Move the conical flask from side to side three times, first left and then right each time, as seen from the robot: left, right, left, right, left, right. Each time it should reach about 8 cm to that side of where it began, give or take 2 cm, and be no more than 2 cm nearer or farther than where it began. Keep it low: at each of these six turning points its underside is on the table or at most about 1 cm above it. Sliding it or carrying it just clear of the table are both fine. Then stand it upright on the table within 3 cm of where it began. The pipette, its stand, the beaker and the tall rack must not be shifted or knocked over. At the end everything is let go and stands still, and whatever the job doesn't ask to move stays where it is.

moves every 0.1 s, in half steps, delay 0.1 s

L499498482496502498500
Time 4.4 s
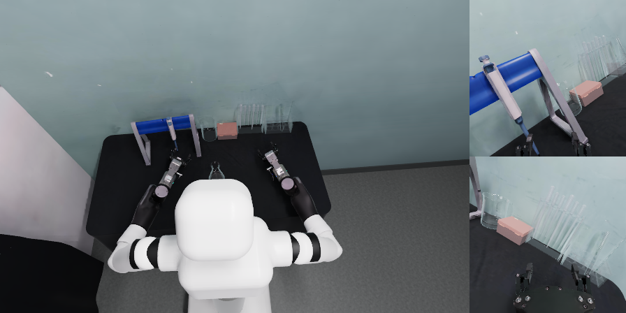C557 R541791453464509593585462536070e590766318 L433792445528510596589536471070e396765308

L500494462493502495500
L505490444489504494500
L514490435486506494500
L524488434487506495500
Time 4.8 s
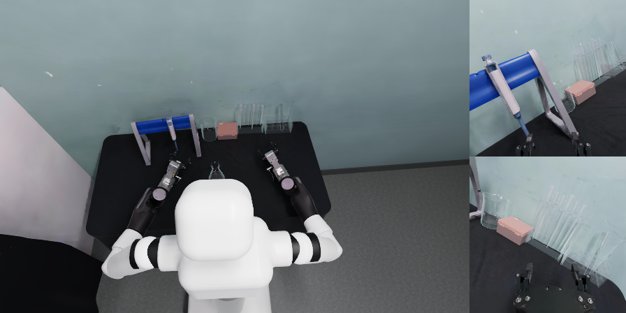C557 R541791453464509593585462536070e590766318 L434790437530515594589530467070e392763302

L531488436487506495500
L534486439488506492500
L533484442488506492500
L538486443486506494500
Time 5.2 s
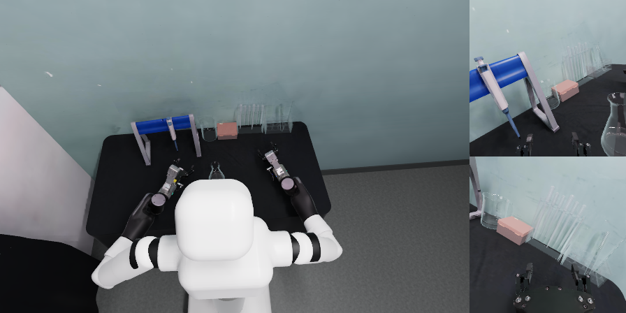C557 R541791453464509593585462536070e590766318 L440788425535522591589522461070e388759293

L540486444486504494500
L543486447488504492500
L545488448488506492500
L547488451489506494500
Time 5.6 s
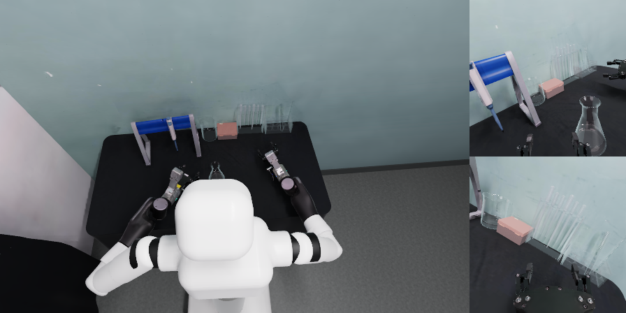C557 R541791453464509593585462536070e590766318 L448786415538528588589515456070e386757288

L547488457489506494500
L531494471493504495500
L529496479493502495500
L533500480492502497500
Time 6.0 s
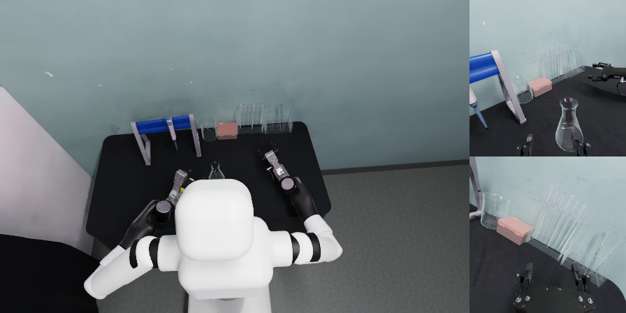C557 R541791453464509593585462536070e590766318 L456784407543533584588507452070e386756286

L535496482493504495500
L527496486496502496500
L516496494
L516498496497502497500
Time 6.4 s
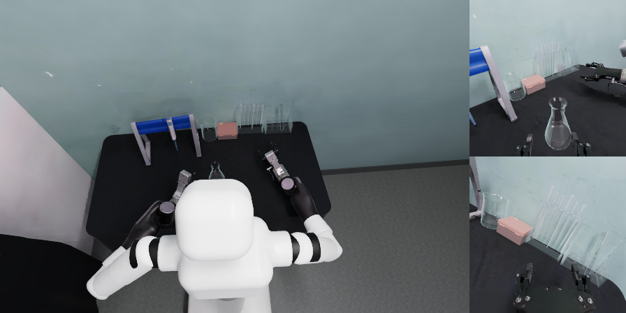C557 R541791453464509593585462536070e590766318 L462784403545536582587503451070e387757285

L516500499
L517500501499502499500
L516500499496502498500
L516500499
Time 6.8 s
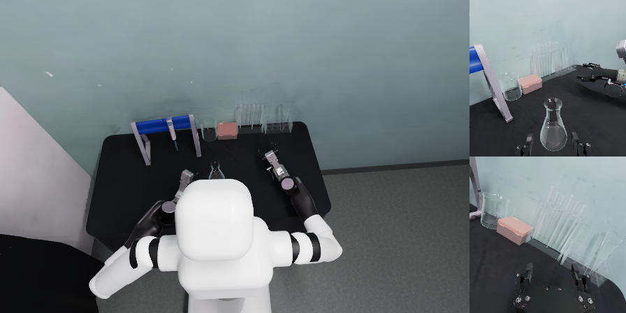C557 R541791453464509593585462536070e590766318 L464784403546537581587501450070e388758286

L517498501
L511498500
L506498500
hold
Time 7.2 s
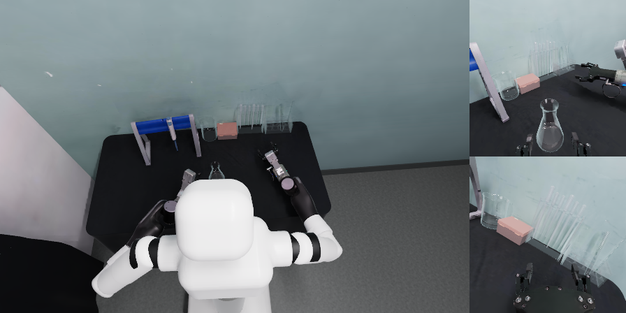C557 R541791453464509593585462536070e590766318 L467784403547538580586500449070e389760287

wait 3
L509504519
L518508535
L525512551
L530514556
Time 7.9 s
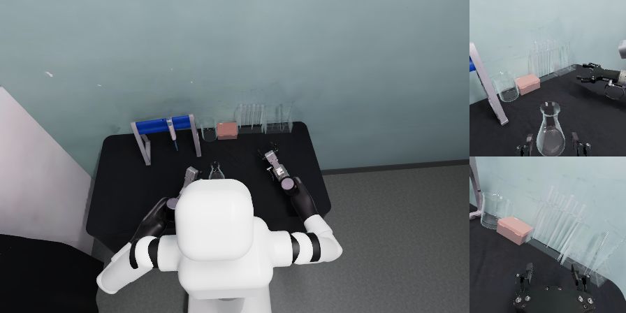C557 R541791453464509593585462536070e590766318 L468785406546538580586501450070e392762290

L518508538
L519508532499500499490
L518514535499500499490
L521512535499502499493
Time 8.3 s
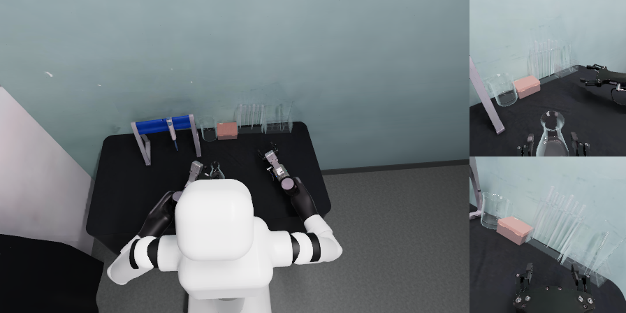C557 R541791453464509593585462536070e590766318 L473788416546538580587500450064e397767299

L512508522
L511506517500500500494
L511510517500500500494
L512508516
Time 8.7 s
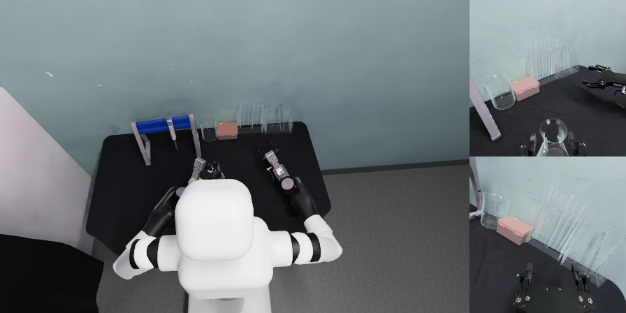C557 R541791453464509593585462536070e590766318 L476790420547538580586500450057e401768303

L508506514
L508506512
L505504509
L504502504500500500467
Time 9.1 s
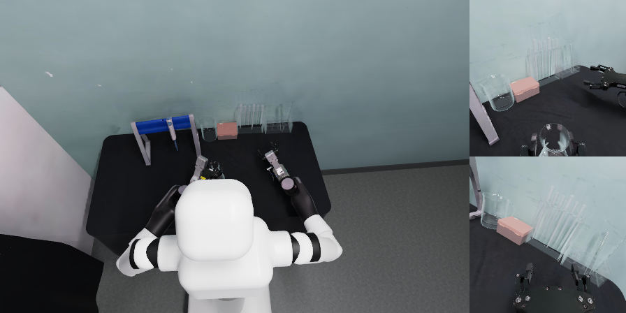C557 R541791453464509593585462536070e590766318 L478791423547538580586500450055e403769306

L501502501500500500467
L500502500500500500478
L500502500500500500487
L500502500500500500487
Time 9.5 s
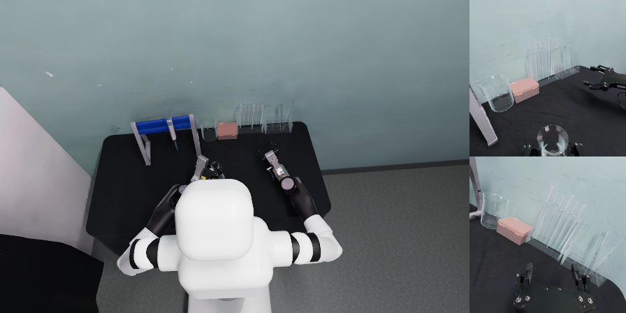C557 R541791453464509593585462536070e590766318 L478791423547538580586500449036e403769306

L500502500500500500487
L500496500
L500488500
L500490500
L499490501
L497490503
L499490501
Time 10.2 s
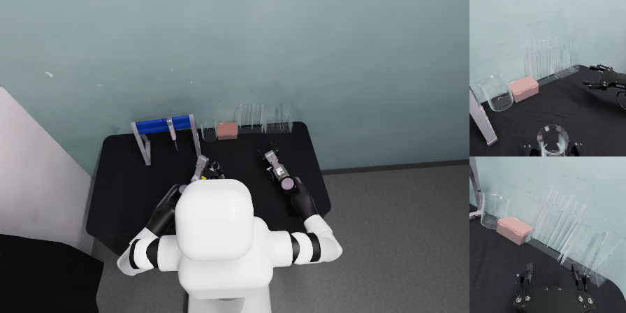C557 R541791453464509593585462536070e590766318 L478791423547539579586500449036e403769306

L499492501
L500492503
L499494501
L499496501
hold
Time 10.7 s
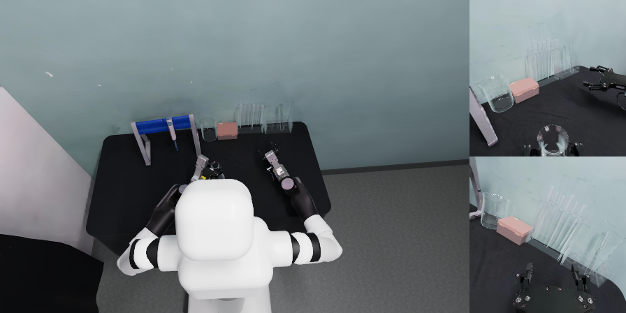C557 R541791453464509593585462536070e590766318 L478790423547538580586500449036e403769306

hold
hold
L469500499
L439500496
L425502496
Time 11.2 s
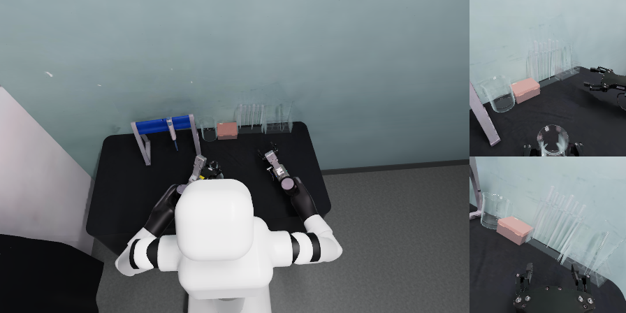C557 R541791453464509593585462536070e590766318 L474789423547538580586499449036e401768305

L428502493
L428502493
L441504495
L486504497
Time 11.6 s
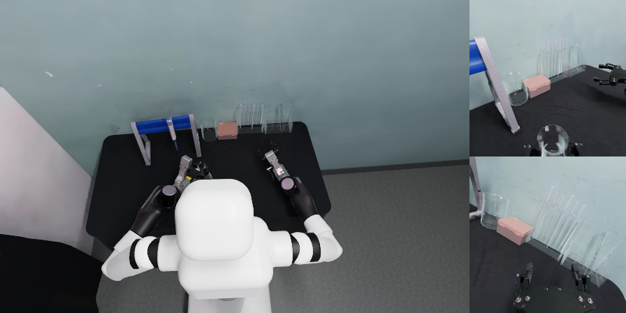C557 R541791453464509593585462536070e590766318 L462789422547538580586499449036e393764301

L524504500
L557502502
L575498504
L579496503
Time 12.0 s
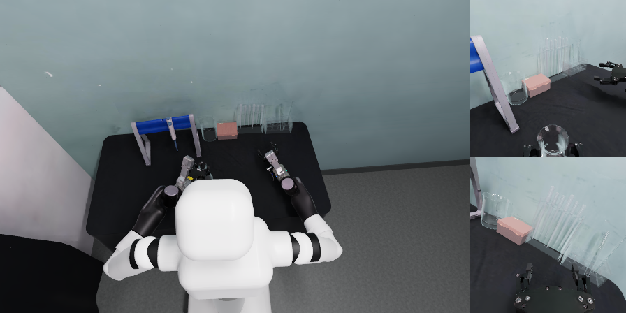C557 R541791453464509593585462536070e590766318 L463790422546539580587500450036e394764301

L578498504
L576498506
L575498504
L576498503
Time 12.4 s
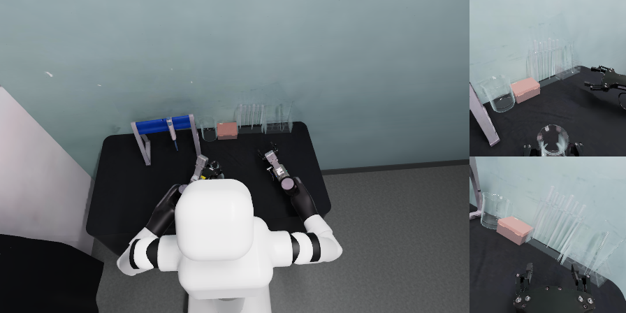C557 R541791453464509593585462536070e590766318 L479790424546538580587500450036e404770307

L579500503
L579500503
L564498504
L549498503
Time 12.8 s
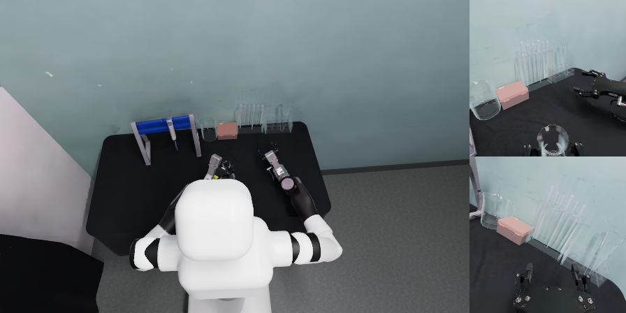C557 R541791453464509593585462536070e590766318 L493790424546538580587500450036e413773311

L511498500
L480500496
L448500497
L432502495
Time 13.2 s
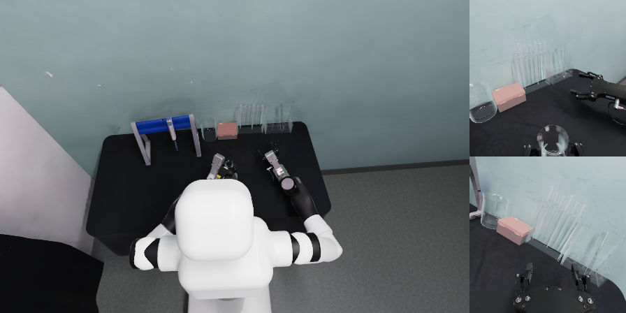C557 R541791453464509593585462536070e590766318 L495789425547538580586500450036e415773312

L429502494
L428502493
L428502493
L429502494
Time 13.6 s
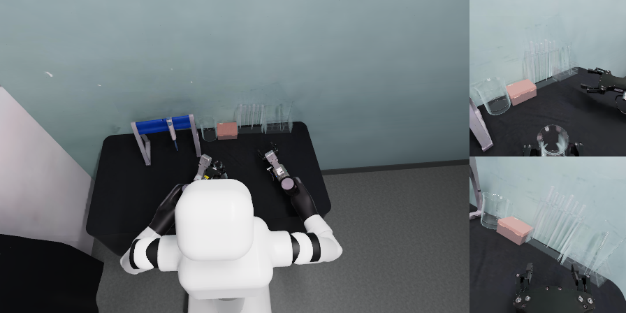C557 R541791453464509593585462536070e590766318 L480789424547538580586499449036e404770307

L429502494
L428502493
L427502494
L442502493
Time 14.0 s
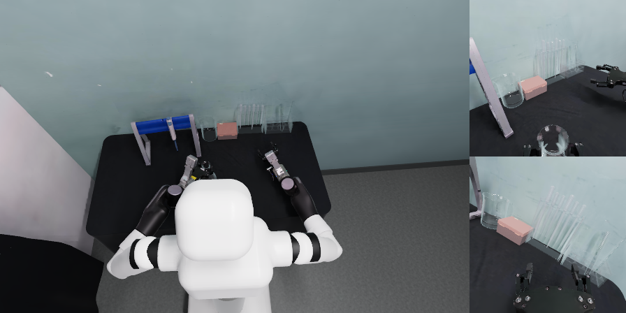C557 R541791453464509593585462536070e590766318 L465789423547538580586499450036e395765302

L454502494
L494502497
L525502501
L558500501
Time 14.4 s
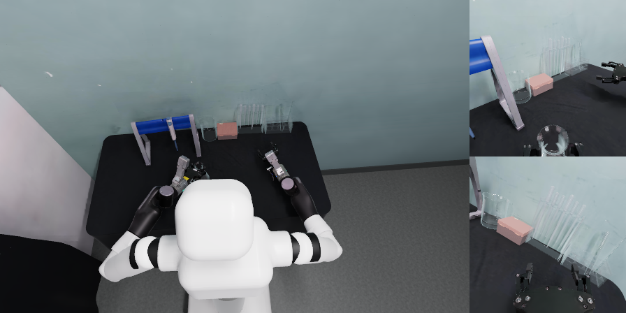C557 R541791453464509593585462536070e590766318 L459790422546538580587500450036e392763300

L573498503
L579496503
L578496504
L576500506
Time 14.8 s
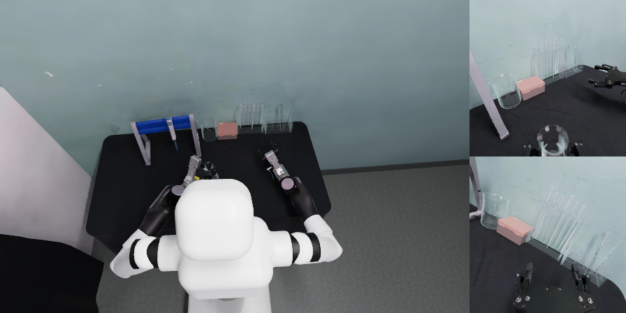C557 R541791453464509593585462536070e590766318 L472790423546538580587500450036e399768304

L576500506
L576498503
L579498503
L579498503
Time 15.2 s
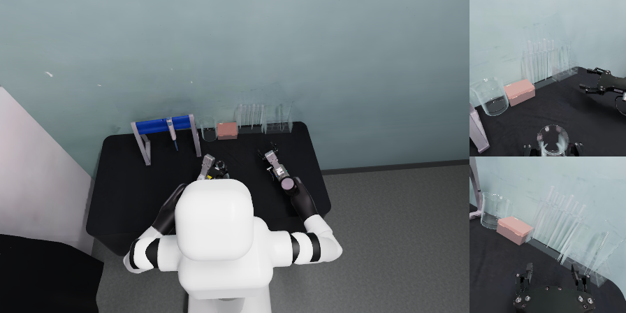C557 R541791453464509593585462536070e590766318 L484790424546538580587500450036e407771309

L564498504
L549498503
L511500500
L480500496
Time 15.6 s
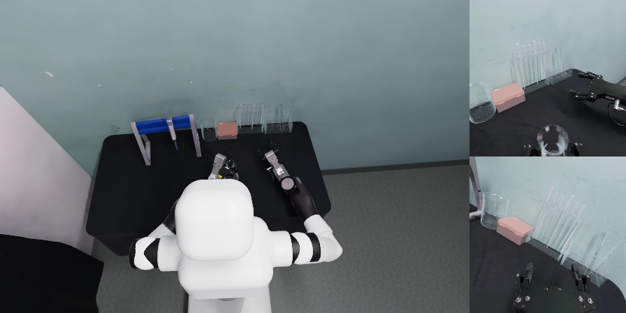C557 R541791453464509593585462536070e590766318 L496790425546538580587500450036e416774313

L449500495
L434500493
L429502494
L427502494
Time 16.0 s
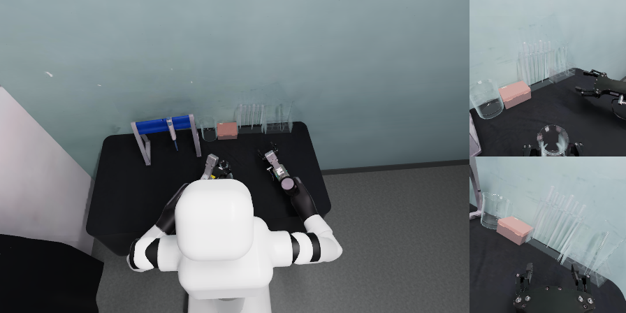C557 R541791453464509593585462536070e590766318 L487789424547538580586499450036e409772309

L427502494
L428502493
L428502493
L428502493
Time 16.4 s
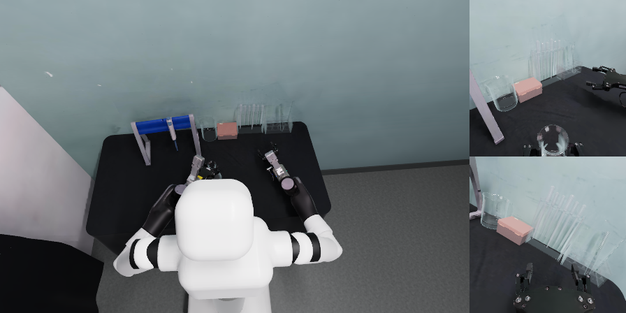C557 R541791453464509593585462536070e590766318 L472789423547538580586499449036e399768305

L429502494
L442502493
L455502495
L493502498
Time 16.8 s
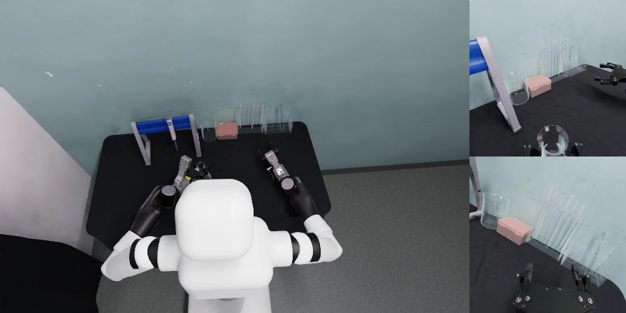C557 R541791453464509593585462536070e590766318 L460789422547538580586500450036e393763301

L524502500
L557502502
L573498503
L578496504
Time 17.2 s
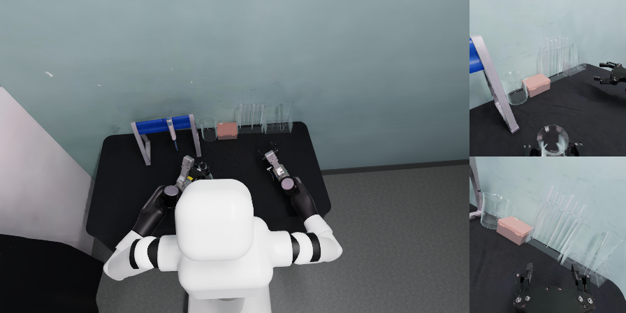C557 R541791453464509593585462536070e590766318 L465790423546539580587500450036e395765302

L578498504
L578500504
L576500503
L578498504
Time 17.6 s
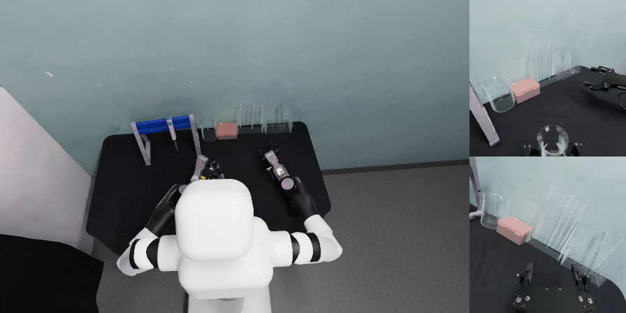C557 R541791453464509593585462536070e590766318 L479790423546538580587500450036e404770307

L579498506
L578498504
L562498502
L551498502
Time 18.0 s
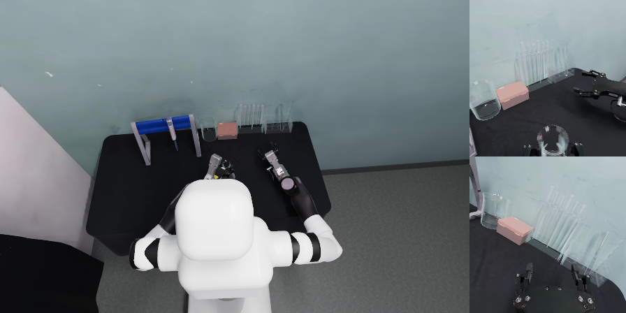C557 R541791453464509593585462536070e590766318 L493790425546538580587500450036e413773311

L499500499
L454500494
L439502496
L451502497
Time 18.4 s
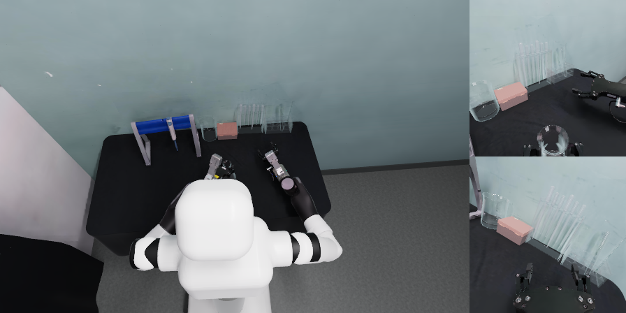C557 R541791453464509593585462536070e590766318 L493789424547538580586499449036e413773311

L459500494
L461500496
L469502496
L478502496
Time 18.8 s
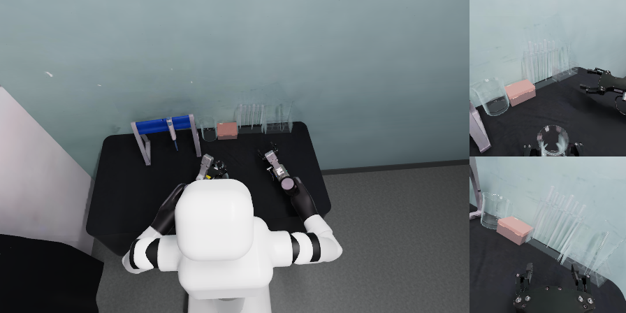C557 R541791453464509593585462536070e590766318 L483789424547538580586500450036e406771308

L482500498
L486500497
L486500497
L492502497
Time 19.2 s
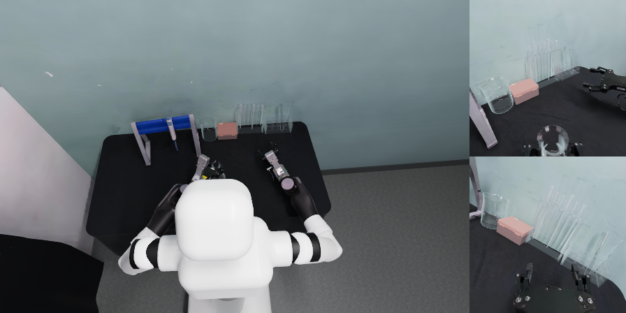C557 R541791453464509593585462536070e590766318 L479789424546538580586500450036e404770307

L496506498
L501512499
L501514499
L503508497
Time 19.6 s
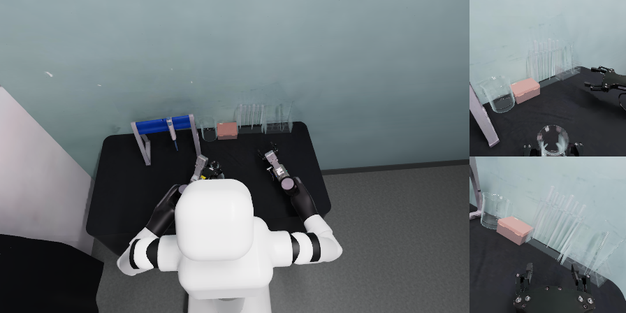C557 R541791453464509593585462536070e590766318 L477790424546538580587500450036e403769306

L504504496
L504504496
L504504496
L504504496
L503504497
L503504497
L501504499
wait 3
L501502499500500500521
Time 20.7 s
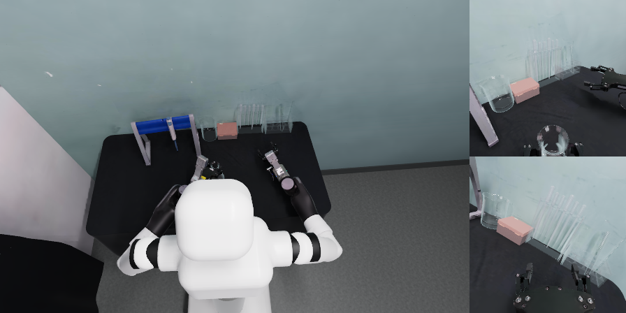C557 R541791453464509593585462536070e590766318 L478791424547538580586500450036e403769306

L500502500500500500521
L499500499500500500516
hold
hold
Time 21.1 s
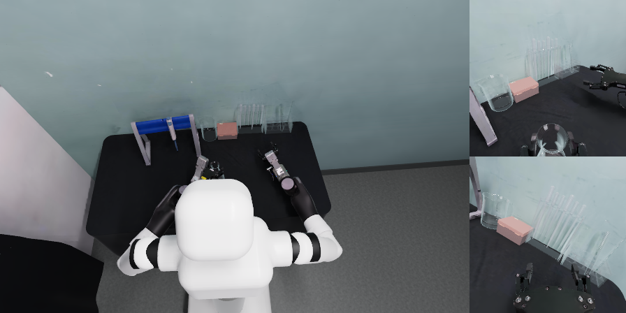C557 R541791453464509593585462536070e590766318 L478791423547538580586500449055e403770306

L497498503
hold
L489492488500500500510
L483486472500500500510
L475476458500500500511
L469470449500500500505
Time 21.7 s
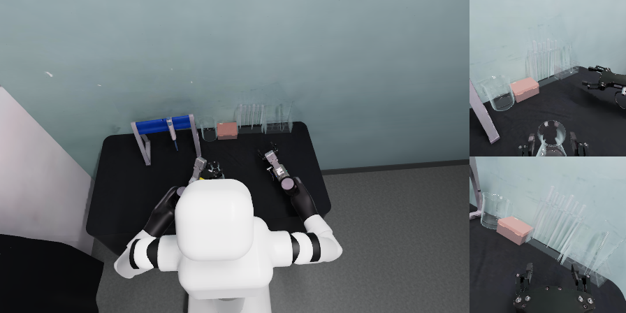C557 R541791453464509593585462536070e590766318 L476789420547538580586499449065e400768303

L471462454
L475460458
L481460471
L485462478
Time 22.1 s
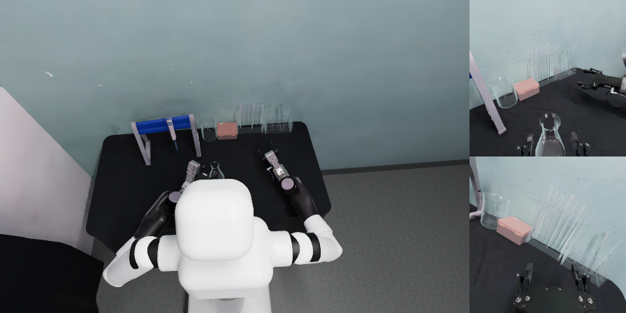C557 R541791453464509593585462536070e590766318 L471781411547538580586499449068e394765296

L493478490
L497492497
hold
hold
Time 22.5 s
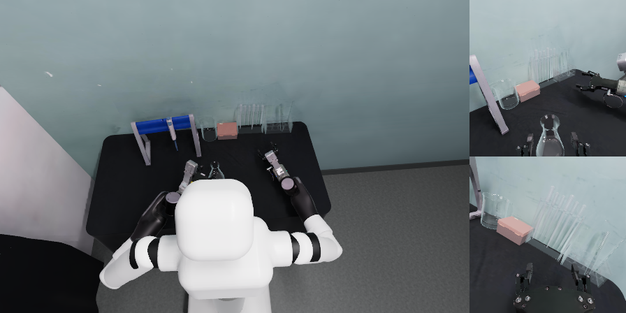C557 R541791453464509593585462536070e590766318 L470777409547537580586500449068e393763294

hold
hold
hold
hold
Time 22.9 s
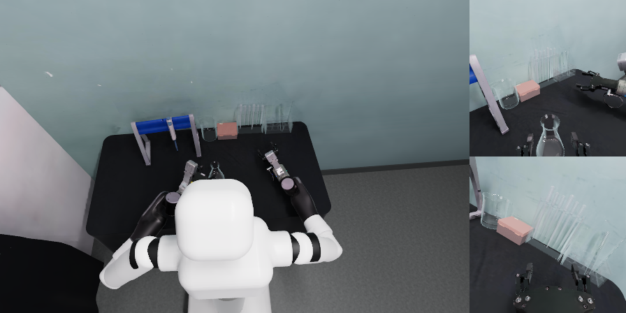C557 R541791453464509593585462536070e590766318 L470777409547537580586500449068e393763294

hold
hold
hold
hold
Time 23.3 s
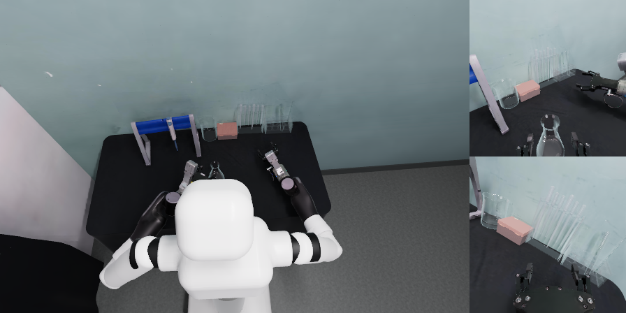C557 R541791453464509593585462536070e590766318 L470777409547538580586500449068e393763294

hold
hold
hold
hold
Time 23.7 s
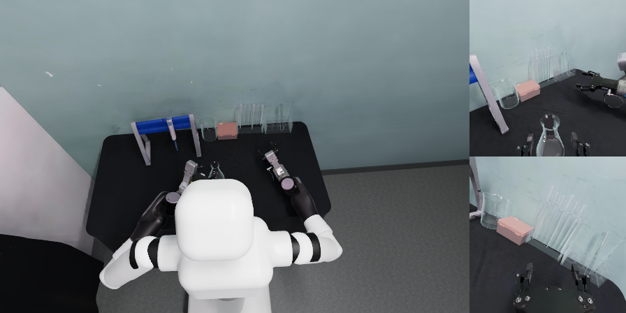C557 R541791453464509593585462536070e590766318 L469777409547538580586500449068e393763294

done
